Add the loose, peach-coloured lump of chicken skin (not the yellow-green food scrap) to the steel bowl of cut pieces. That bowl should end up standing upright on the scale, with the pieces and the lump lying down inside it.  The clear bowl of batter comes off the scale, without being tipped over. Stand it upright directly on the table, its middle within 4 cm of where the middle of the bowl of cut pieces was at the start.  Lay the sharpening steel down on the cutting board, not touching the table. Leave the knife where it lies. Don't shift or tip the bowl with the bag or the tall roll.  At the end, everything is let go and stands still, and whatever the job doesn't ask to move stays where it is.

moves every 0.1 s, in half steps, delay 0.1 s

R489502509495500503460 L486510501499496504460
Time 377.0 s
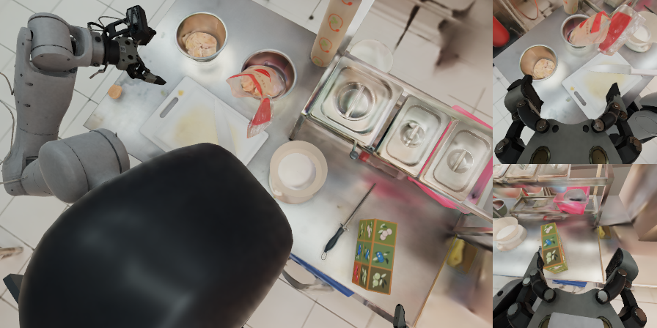C578 R603690204544530584588503453121e506708154 L447685360577561520524501403120e370684284

R480504520489498509460 L473520504498492509460
R457508545478496520460e497466438 L441546505494482516462e475468455
R437512565467494527460e511448415 L417566506492474522482e469458440
R419518581456486531471 L394584505487470528493
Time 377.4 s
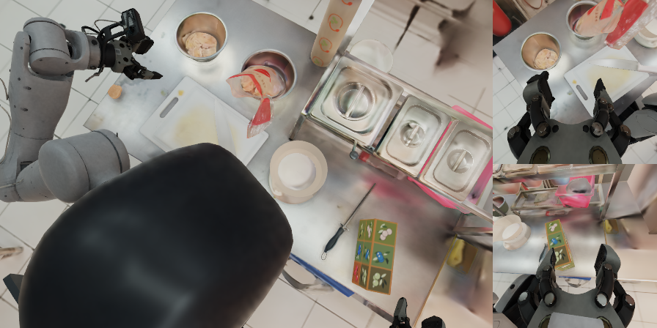C578 R596692212538547579587510452061e509702147 L436693361567569527536501407071e368681279

R415518585453484534486 L390584507484468528500
R414518593454484530500e623398434 L389586508482466527500e481462460
R417522595454484527500e653360443 L391588505482466527500e476454469
R418550585454486524500 L389592501480468527500
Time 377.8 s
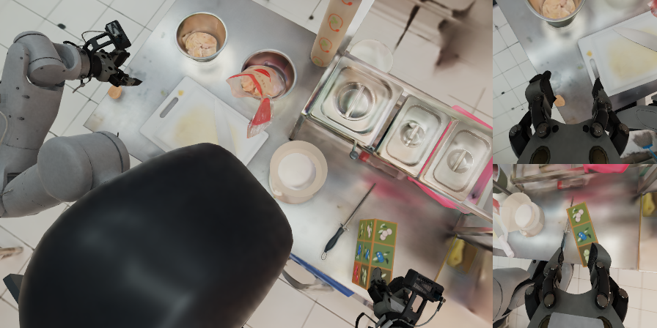C578 R578697231516577562587519454048e527686137 L413711364544584532557501418071e365676271

R426562579457492516500 L394590502478470523500
R431578570463500510500e617426559 L405590504480472520500e481466507
R440592565464508506500e590516602 L418588504483476517500e479464516
R453602559473516498500e558546593 L449570496488488511500
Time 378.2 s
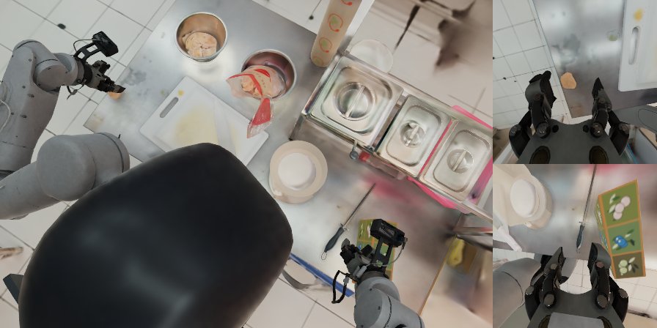C578 R567710242508590543585516450048e548671139 L393729365525593527573501432071e363671270

R460604557483518489500e535550579 L481550497495494503500
R491594524499516476500e497524516 L498524499
R520580488512514471500 L500508500e493486505
R517566470504510483500 Le491480505
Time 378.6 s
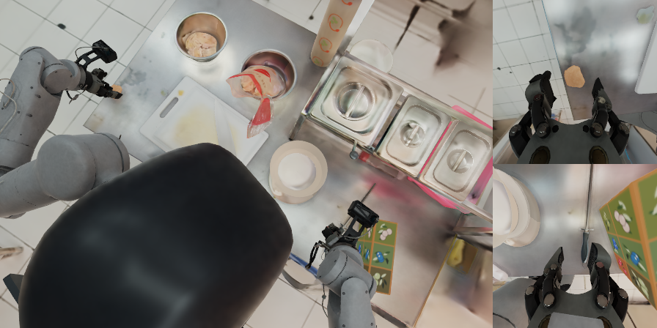C578 R568728249529587540578503438048e552676147 L391735365523594526575500434071e362670271

R499554476498502496500
R501524493
R498510493e491508498
hold
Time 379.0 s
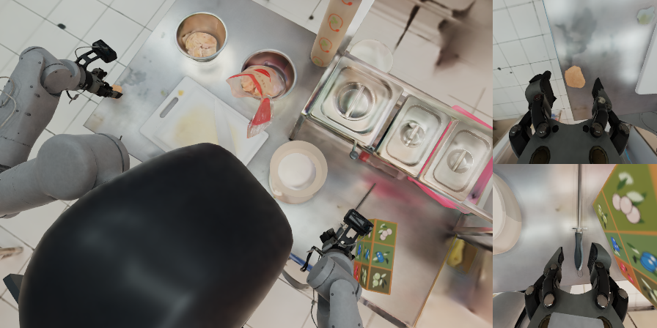C578 R568734246531587539578500437048e549676143 L391735365523594526575500433071e361668272

hold
hold
hold
R505516504 L500516497
R510534506 L500532494500502500500
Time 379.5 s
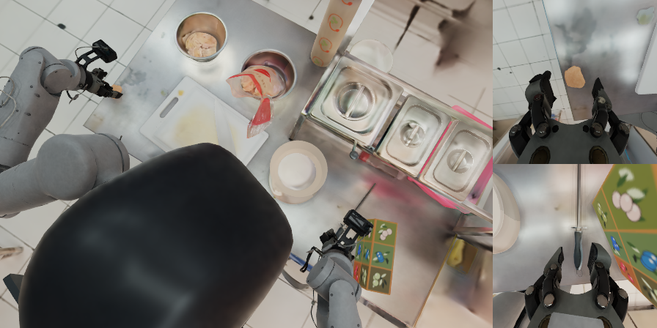C578 R568735247531586540578501437048e548677143 L391736365523594526575500433071e361669272

R506544500 L501536493
R500542497 L501534498
R497526497499502502460e486518501 L502520501500500500460
R498512499500502500460e489514501 L503506500500500500460
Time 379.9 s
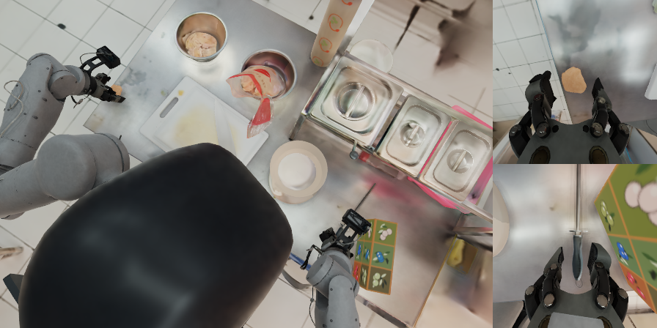C578 R569742247532586539578500437034e546680143 L391743364523594525574500433057e362670271

R498504499500500500466 L502500501500500500460
R500504497499500502482 L502500501500500500460
R500502497499500502482 L502500501500500500462
R500502497499502502482 L500500500500500500462
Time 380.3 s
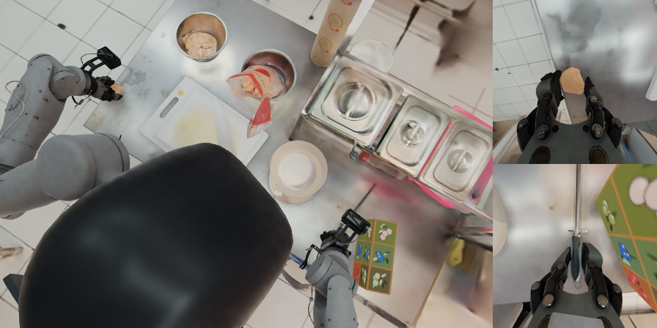C578 R569742247532586540578501437019e545681144 L391743364523594525574500433038e362670271

L500500500500500500462
R500490497 L500486500
R500476497 L500474500
R502464501 L499466502
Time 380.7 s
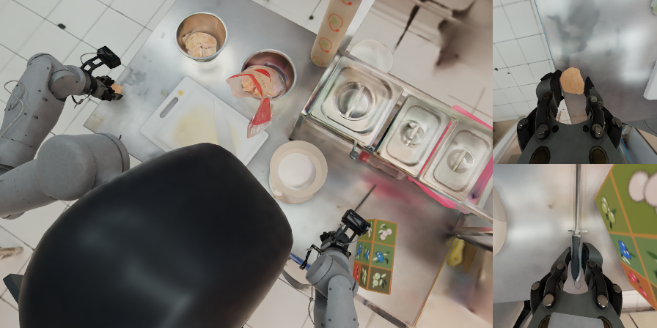C578 R568741246530587538577501436019e546680144 L391740364523594525574500433038e362670271

R505460507 L497466500
R505474507 L497480500
R505486504e496504499 L497494500
R503492503e494506498
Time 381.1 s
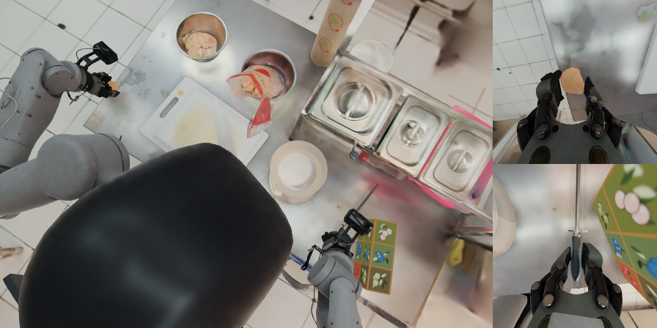C578 R569737246531587538577500436019e547679144 L391736364523594525574500433038e361668271

R499494504
R499494504
R502494504
R503496503
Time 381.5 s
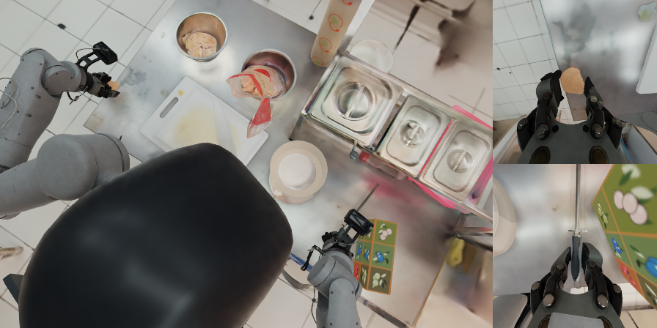C578 R568737246531587538577501436019e546680143 L391736364523594525574500433038e361668271

R503496503
hold
hold
hold
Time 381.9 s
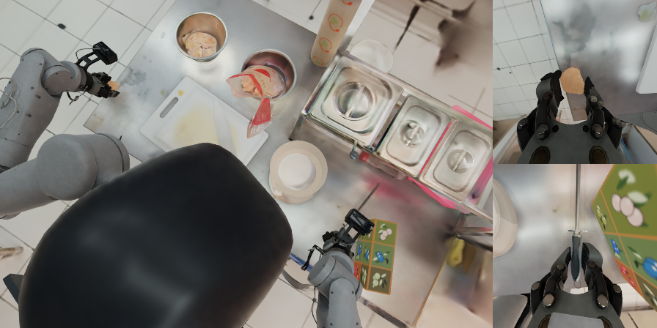C578 R569736247531587539577501436019e546679143 L391736364523594525574500433038e361668272

hold
R498494496500492500490 L514494509
R499486492500484500490 L527490515
R501472477498470499490 L560478532
R502460470498458499490 L582468545
R497454469498450496490 L606458558
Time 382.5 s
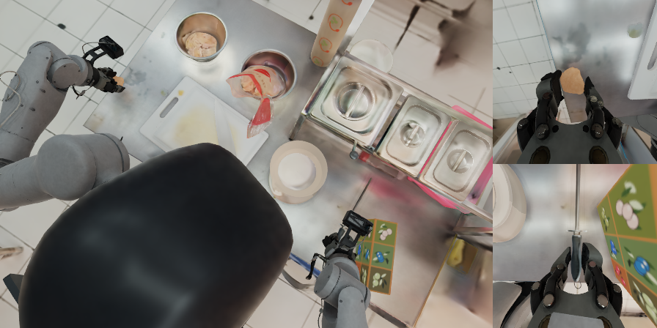C578 R567730245521586546589502455019e547670138 L400732370522594525575500434038e361668281

R491452474498446496490 L610456561e499478607
R473454495497444497490 L616454564e503464618
R462456515497444497490 L608456562
R436458551501446498490 L609462563
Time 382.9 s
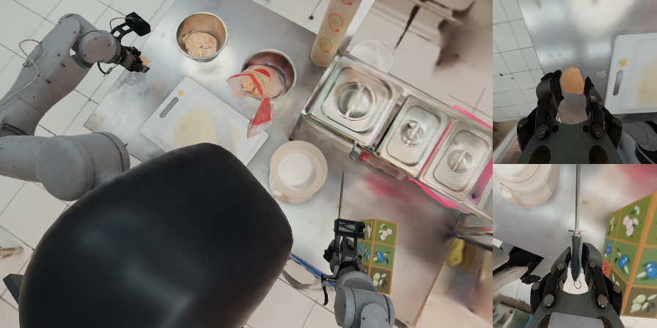C578 R560721243500587549600501497019e550661137 L423723382522594525575500434038e363663303

R420460576503448500490 L612464566
R401464599506452502490e524628611 L615474565e552434622
R401470605506458502490 L615480568e564414619
R397478601506464502490 L607492566
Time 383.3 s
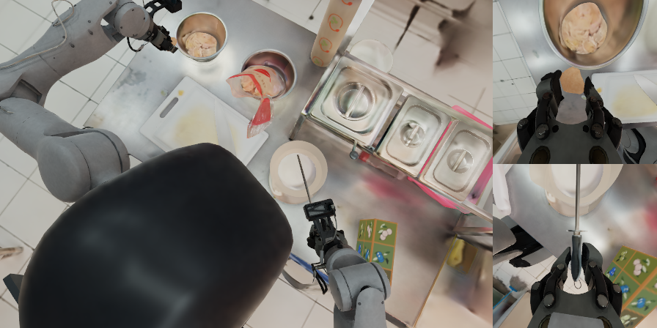C578 R542716258485588546595501531019e553680154 L447718395524594525575499433038e374651327

R395484600506468502490 L605498568
R392494595503474503490e518530628 L576522553
R393500593500482503490e514514627 L542544540
R394508586500490500490 L508576515
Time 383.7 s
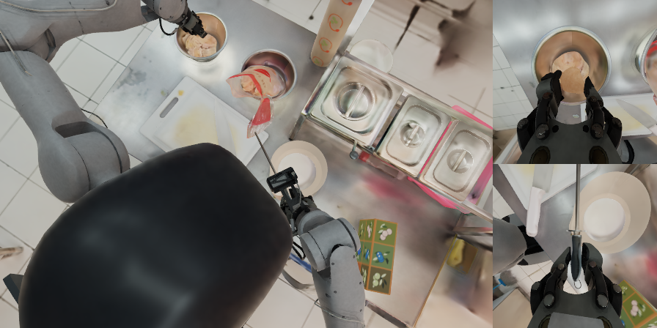C578 R522714277477587544589501546019e554690179 L465721406525594525574498433038e391633343

R388514584 L496588505
R380524577500502503490 L488568498
R383528574500508503490e472504605 L490540499
R381534570499510502490e469496602 L497514503
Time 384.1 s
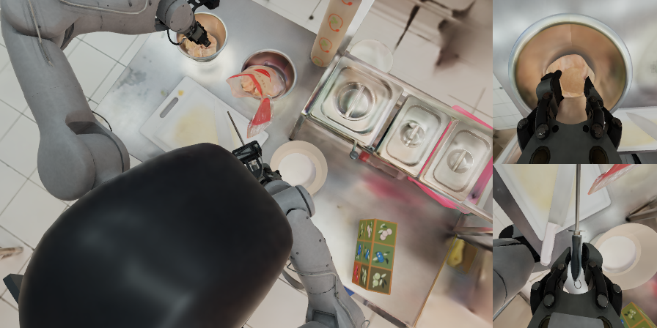C578 R500719294478586546591501542019e549694202 L465733406523594525574500433038e400630347

R391536570498512499490 L499504502
R385536571500512500490
R384536572499512502490
R385542571499510502490e428486591
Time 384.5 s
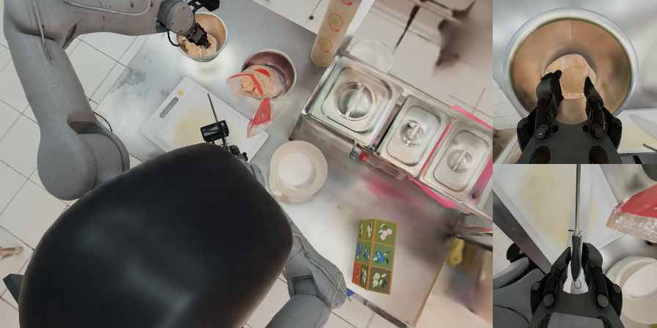C578 R480726309484586548595500531019e538694221 L465734406523594525574500433038e401630348

R390544572499510502490e425478583
R421552557
R440556541498502499490
R470550517
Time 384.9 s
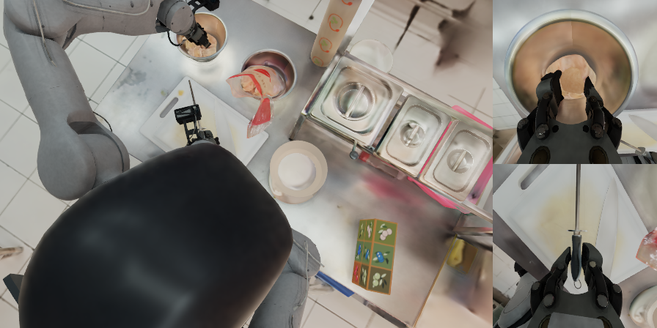C578 R463736322486586549596501526019e525693232 L465734406523594525574500433038e401630348

R487534503
R498520499
R498510496e507496501
R500504497e509494502
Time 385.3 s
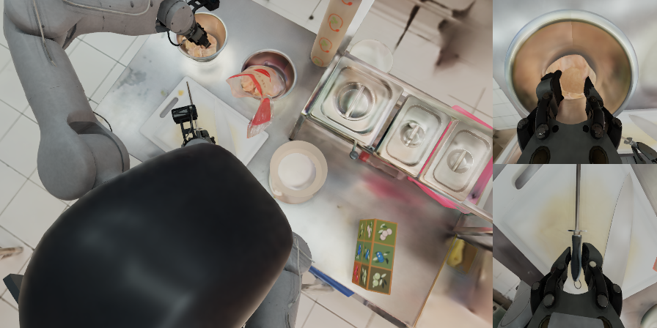C578 R461740322486587548597501526019e522694233 L465734406523594525574500433038e401630348

R503504497
R501504498
R500504497
R500504497
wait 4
R500500500500500500525 L500500500501500498520
R500500500500500500525 L500500500501500498520
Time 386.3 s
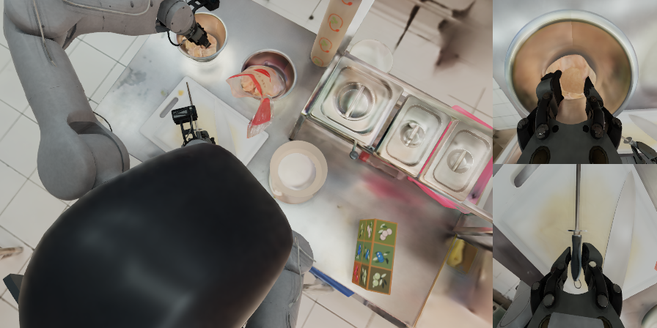C578 R462740322486587548596501526023e522693233 L465734407523594526574500433040e400630348

R500500500500500500520 L498500499500500500517
hold
hold
hold
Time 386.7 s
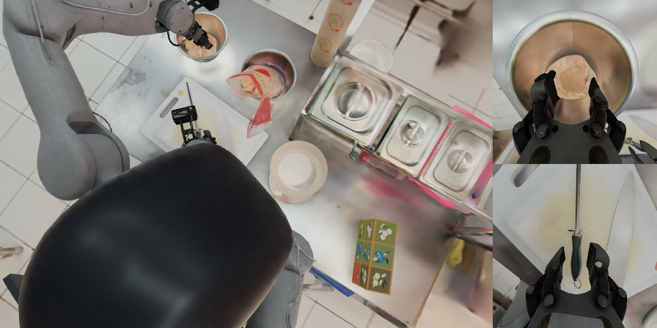C578 R462740322486587548596501526043e523693234 L465734407523594526574500433057e399630347

hold
R500486500 L500488500
R500472500 L500476500
R518448491500506503500 L502448501
R537436481498512506500 L500428503500500497500
R572444461494522510496e572480480 L486434522493500486482
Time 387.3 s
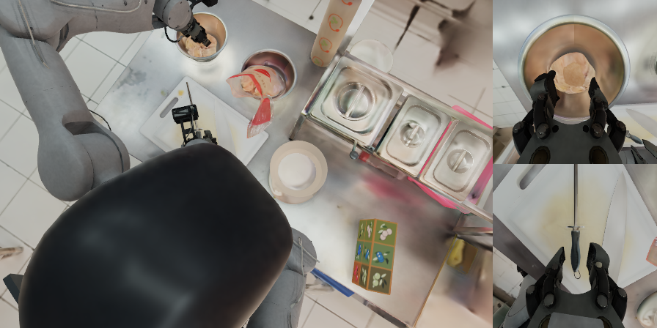C578 R465732319487588547597503522043e528691232 L464725406522594525574500433057e396630346

R596454445493528515500e590482458 L468452538485498480482
R614462439494530513500 L437470562478494474489
R612464435493532515500 L428476573473496467500
R612466432494534516500 L428500567480494478500
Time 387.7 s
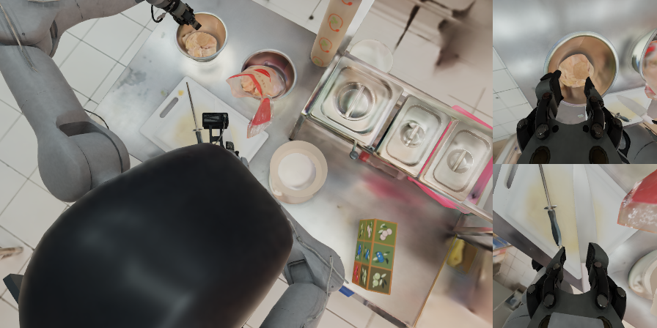C578 R484724306486589543599516500039e543689222 L455717415543590508570473434040e394632345

R612464435497534516500 L442518550486496486500
R611468434499534517500e566484396 L472530518490498494500
R612468432501534517500e560480388 L485540506
R622472435504534514500 L503522497
